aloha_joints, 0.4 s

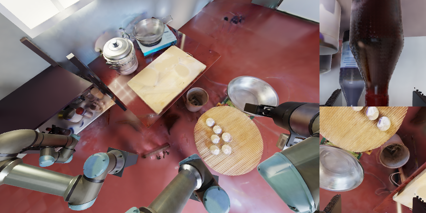R joints 45 -128 110 -96 -70 -41, 374 -365 606, 50 -2 -87, 0 100 -2, 87. L joints 172 -29 113 -248 -122 9, 99 951 185, 64 73 -25, -76 66 -1, 87. Camera 158 -78 1029, 34 17 -93, 22 -97 -10
[3.004, -0.501, 1.974, -4.327, -2.138, 0.166, 0.99, 0.783, -2.231, 1.921, -1.677, -1.229, -0.707, 1.00]

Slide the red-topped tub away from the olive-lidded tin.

[3.015, -0.505, 1.992, -4.339, -2.149, 0.171, 0.99, 0.783, -2.231, 1.921, -1.677, -1.229, -0.707, 1.00]
